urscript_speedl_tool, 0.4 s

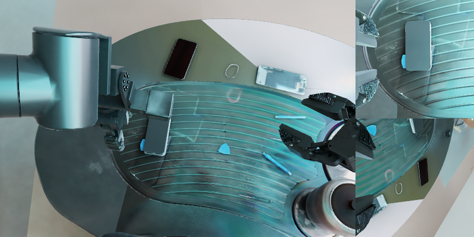R 244 530 230, -46 59 66, 67 -26 70, 61. L -131 621 226, 1 100 0, -16 1 -99, 39. Camera 706, 0 92 38, 100 0 0

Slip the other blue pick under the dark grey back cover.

speedl(in_tool([-0.011, -0.056, 0.046, 0.26, -0.28, -0.31]), a=5) # right
rq_move(92) # right
speedl(in_tool([-0.139, -0.033, -0.012, 0.00, 0.00, 0.00]), a=5) # left
rq_move(133) # left
